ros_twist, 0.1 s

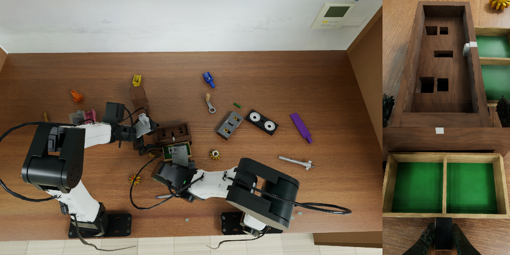R 214 -7 26, 65 11 -75, 17 -99 -1, 14. L 311 74 46, 14 -82 -56, -99 -17 1, 93. Camera -46 -36 878, 43 -2 -90, -2 -100 2

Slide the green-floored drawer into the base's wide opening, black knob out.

right_twist: {linear: {x: 0.001, y: -0.005, z: -0.004}, angular: {x: -0.02, y: -0.02, z: 0.04}}
right_gripper: {position: 0.000}
left_twist: {linear: {x: 0.000, y: 0.000, z: 0.000}, angular: {x: 0.00, y: 0.00, z: 0.00}}
left_gripper: {position: 0.094}
